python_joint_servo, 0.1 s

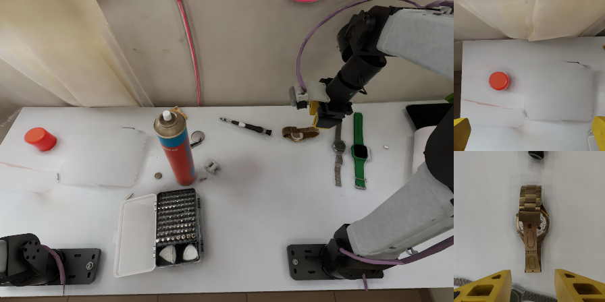R joints -4 104 80 -67 -10 -94, 331 -308 95, 0 17 -99, 100 -1 0, 32. L joints 12 78 97 -83 6 11, 279 352 306, 46 0 -89, -2 -100 0, 94. Camera 10 -69 541, 45 -1 -89, -2 -100 1
right.servo_j([-0.075, 1.824, 1.398, -1.164, -0.169, -1.640])
right.gripper.move(0.032)
left.servo_j([0.204, 1.356, 1.697, -1.442, 0.099, 0.200])
left.gripper.move(0.094)

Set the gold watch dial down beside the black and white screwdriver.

right.servo_j([-0.066, 1.849, 1.297, -1.022, -0.179, -1.630])
right.gripper.move(0.033)
